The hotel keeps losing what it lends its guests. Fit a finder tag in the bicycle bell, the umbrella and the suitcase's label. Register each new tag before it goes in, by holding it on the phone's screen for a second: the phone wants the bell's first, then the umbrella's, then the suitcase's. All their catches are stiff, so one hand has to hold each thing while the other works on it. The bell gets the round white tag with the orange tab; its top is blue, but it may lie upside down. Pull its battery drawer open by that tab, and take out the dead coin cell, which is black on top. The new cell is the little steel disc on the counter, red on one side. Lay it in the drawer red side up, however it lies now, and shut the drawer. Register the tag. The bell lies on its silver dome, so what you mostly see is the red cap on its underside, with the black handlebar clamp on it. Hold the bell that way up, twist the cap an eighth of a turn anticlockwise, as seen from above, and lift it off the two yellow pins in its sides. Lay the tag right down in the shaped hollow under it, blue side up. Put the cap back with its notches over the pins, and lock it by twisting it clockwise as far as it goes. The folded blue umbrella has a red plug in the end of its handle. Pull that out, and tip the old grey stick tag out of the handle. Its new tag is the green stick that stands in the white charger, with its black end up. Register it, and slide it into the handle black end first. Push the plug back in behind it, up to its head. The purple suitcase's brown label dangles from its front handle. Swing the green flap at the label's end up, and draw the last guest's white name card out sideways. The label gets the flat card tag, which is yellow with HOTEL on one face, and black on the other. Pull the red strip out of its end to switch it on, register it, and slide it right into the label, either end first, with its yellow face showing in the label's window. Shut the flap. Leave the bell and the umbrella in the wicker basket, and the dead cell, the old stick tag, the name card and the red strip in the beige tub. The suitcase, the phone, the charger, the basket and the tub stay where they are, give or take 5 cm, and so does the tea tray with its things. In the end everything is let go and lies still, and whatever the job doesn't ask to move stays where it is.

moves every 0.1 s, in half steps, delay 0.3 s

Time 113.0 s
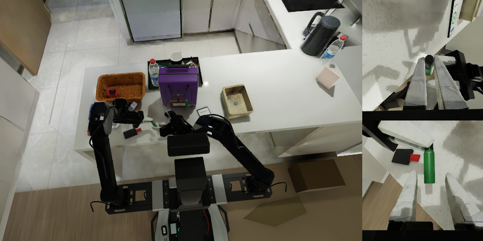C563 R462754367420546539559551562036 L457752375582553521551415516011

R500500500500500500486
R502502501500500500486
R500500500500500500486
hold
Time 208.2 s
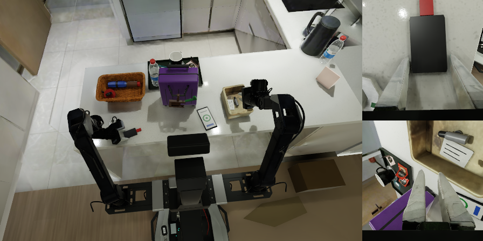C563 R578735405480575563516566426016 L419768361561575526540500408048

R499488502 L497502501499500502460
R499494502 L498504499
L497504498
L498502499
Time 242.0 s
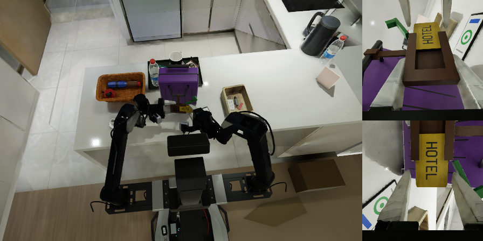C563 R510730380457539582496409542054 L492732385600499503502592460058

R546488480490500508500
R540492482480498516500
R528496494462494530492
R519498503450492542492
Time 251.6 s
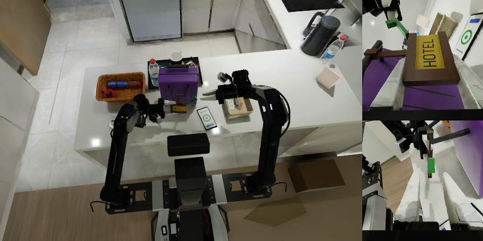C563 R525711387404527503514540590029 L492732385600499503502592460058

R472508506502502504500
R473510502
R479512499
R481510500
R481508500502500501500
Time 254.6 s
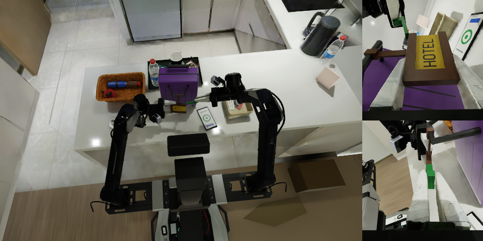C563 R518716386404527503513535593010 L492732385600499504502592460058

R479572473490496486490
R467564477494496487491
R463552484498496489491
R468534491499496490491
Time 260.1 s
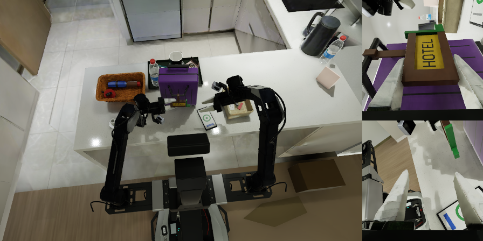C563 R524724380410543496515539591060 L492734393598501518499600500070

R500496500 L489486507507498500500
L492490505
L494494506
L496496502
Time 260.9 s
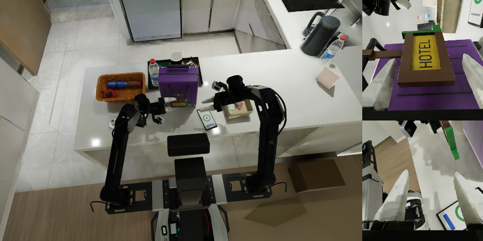C563 R524723380409542497515538591060 L492734393598501518499600501085

L472500492
L472502492
L473502495
L478502493
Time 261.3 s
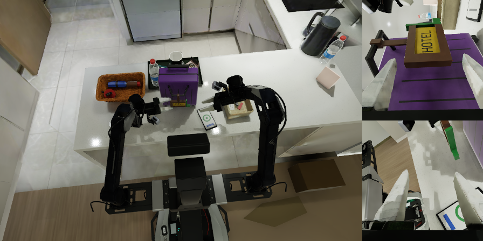C563 R524723380409542497515538591060 L485734392598501519499600502085

L484500495
L486500496
L486500496
L484502495
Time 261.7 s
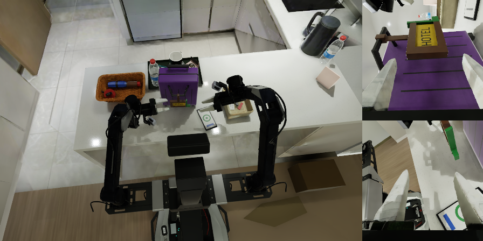C563 R524723380409542497515538591060 L480734391598501519499600502085

L486502496
L490500496
L497500498
hold
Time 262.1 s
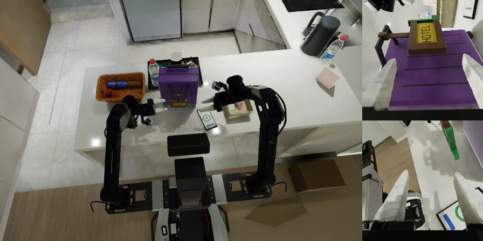C563 R524723380409542497515538591060 L478734391598501519499600502085

hold
hold
hold
hold
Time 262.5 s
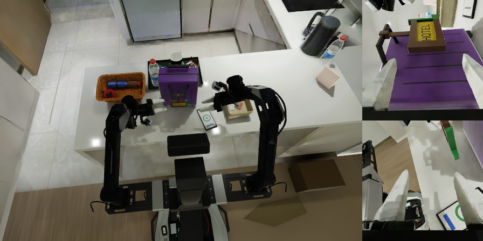C563 R524723380409542497515538591060 L477734391598501519499600502085

hold
hold
hold
hold
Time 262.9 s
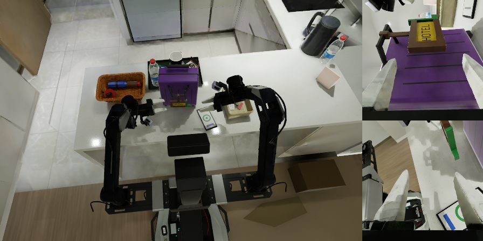C563 R524723380409542497515538591060 L477734390598501519499600502085

hold
hold
hold
hold
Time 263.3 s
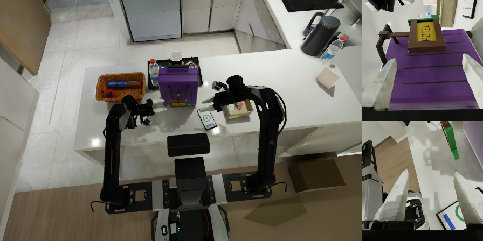C563 R524723380409542497515538591060 L477734390598501519499600502085

done
